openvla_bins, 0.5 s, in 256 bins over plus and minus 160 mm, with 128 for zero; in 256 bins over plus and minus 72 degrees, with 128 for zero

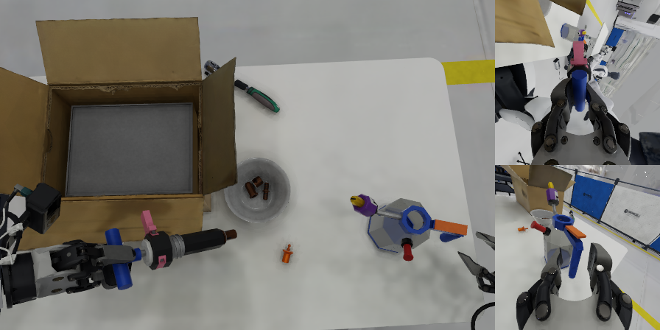R 406 144 816, -74 -66 13, 65 -75 -6, 43. L -162 123 598, 86 -10 49, 36 -57 -74, 19. Camera 970, 0 -25 -97

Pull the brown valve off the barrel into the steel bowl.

48 117 82 143 155 133 84 128 128 128 128 128 128 0
